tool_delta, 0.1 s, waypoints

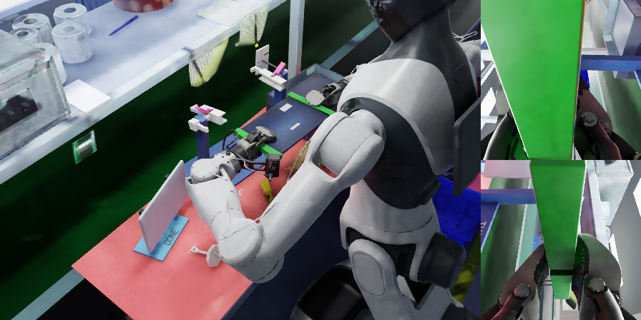R 219 854 1129, -82 -1 -57, 1 -100 0, 18. L 85 854 987, 72 -4 70, 3 100 3, 9. Camera 1140, 0 69 72, 100 0 0

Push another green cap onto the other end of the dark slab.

R506500504500498500486 L500500500500500500491
